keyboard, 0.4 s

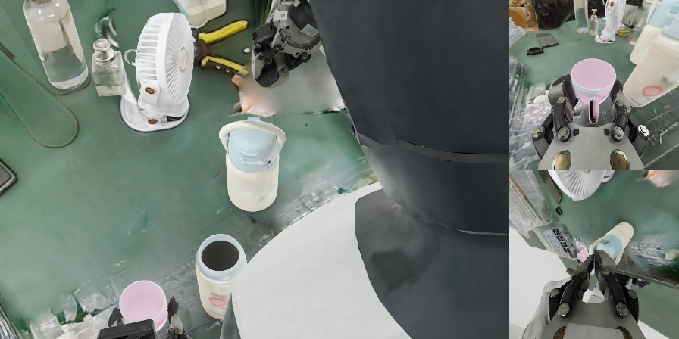R 3 838 660, -56 82 -13, 80 58 18, 0. L -150 1009 376, -21 16 96, 97 -5 22, 63. Camera 1080, 0 86 52, 100 0 0

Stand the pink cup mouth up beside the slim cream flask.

R> s1 L> f15 x40
